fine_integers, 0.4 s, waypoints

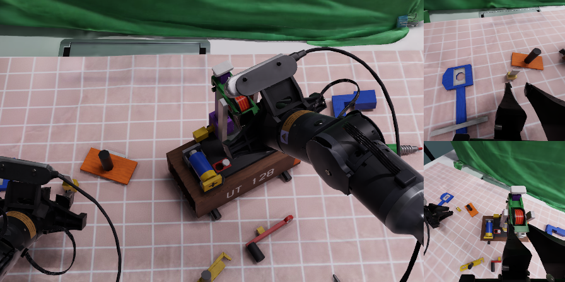R 408 -29 216, 60 38 -70, 54 -84 0, 32. L 353 272 51, 70 -12 -71, -17 -99 0, 29. Camera -1 14 861, 49 1 -87, 3 -100 0
40819,-2868,21550,-26017,-7675,-10963,3191,35307,27203,5075,28338,-2446,11708,2915

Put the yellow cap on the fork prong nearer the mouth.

40707,-2891,20414,-26007,-7666,-11003,2890,35314,27194,5104,28341,-2474,11705,3000
